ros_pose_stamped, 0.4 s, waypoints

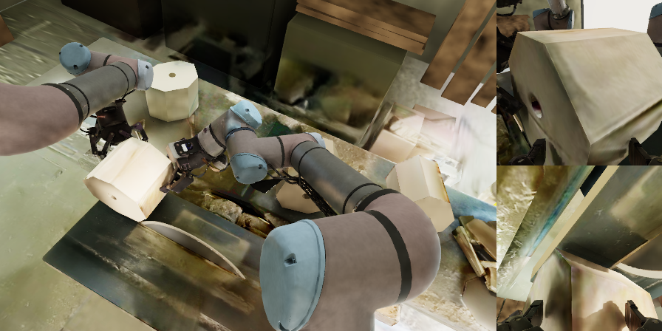R 508 266 103, -31 66 -69, -93 -36 7, 88. L 536 382 86, -69 -56 -46, -62 79 -4, 88. Camera 18 -4 868, 62 5 -78, 22 -97 11
right_pose: {position: {x: 0.5085, y: 0.2659, z: 0.1030}, orientation: {x: -0.752, y: 0.529, z: 0.341, w: 0.196}}
right_gripper: {position: 0.0876}
left_pose: {position: {x: 0.5363, y: 0.3821, z: 0.0857}, orientation: {x: 0.268, y: -0.812, z: 0.185, w: 0.484}}
left_gripper: {position: 0.0876}

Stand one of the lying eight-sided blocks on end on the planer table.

right_pose: {position: {x: 0.5364, y: 0.2614, z: 0.1144}, orientation: {x: -0.769, y: 0.517, z: 0.310, w: 0.214}}
left_pose: {position: {x: 0.5641, y: 0.3675, z: 0.0970}, orientation: {x: 0.261, y: -0.825, z: 0.202, w: 0.458}}
